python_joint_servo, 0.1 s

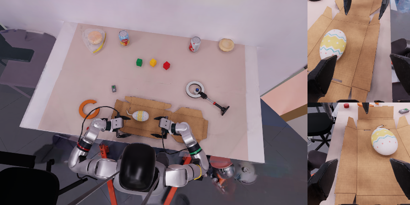R joints -25 -46 18 -20 27 30 61, 240 -33 70, 8 89 -44, 100 -9 0, 84. L joints -6 59 1 -26 -33 25 -64, 221 101 82, 16 -85 -50, -98 -17 -1, 84. Camera 2 -39 1057, 36 2 -93, 10 -99 2
right.servo_j([-0.434, -0.800, 0.313, -0.357, 0.476, 0.530, 1.064])
right.gripper.move(0.084)
left.servo_j([-0.102, 1.036, 0.010, -0.445, -0.569, 0.430, -1.123])
left.gripper.move(0.084)

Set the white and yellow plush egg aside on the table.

right.servo_j([-0.645, -0.754, 0.424, -0.315, 0.412, 0.703, 0.997])
left.servo_j([-0.233, 1.084, 0.010, -0.425, -0.611, 0.619, -1.057])
